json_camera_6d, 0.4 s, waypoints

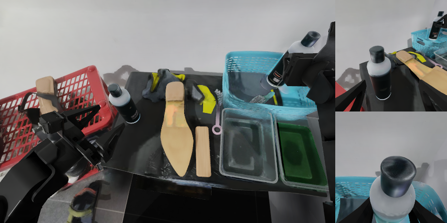R 333 -139 430, 10 -62 78, 99 3 -11, 46. L -138 16 385, 59 -63 51, 80 50 -31, 80. Camera 480, -8 -45 -89
{"right": {"position": [0.333, -0.139, 0.430], "rotation": [-0.046, -0.782, -0.621, 0.994, 0.028, -0.109], "gripper": 0.046}, "left": {"position": [-0.138, 0.016, 0.385], "rotation": [0.061, -0.594, -0.802, 0.805, 0.504, -0.313], "gripper": 0.080}}

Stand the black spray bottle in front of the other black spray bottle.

{"right": {"position": [0.310, -0.161, 0.374], "rotation": [-0.045, -0.757, -0.652, 0.994, 0.033, -0.107], "gripper": 0.030}, "left": {"position": [-0.089, 0.014, 0.355], "rotation": [0.067, -0.576, -0.815, 0.730, 0.585, -0.353], "gripper": 0.082}}
